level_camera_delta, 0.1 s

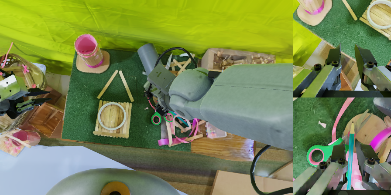R 45 735 138, -17 98 12, 62 1 79, 14. L -275 626 136, 49 83 26, 45 1 -89, 19. Camera 757, 0 98 21, 100 0 0

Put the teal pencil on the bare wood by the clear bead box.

R499500501500500500498 L500500500500500500501
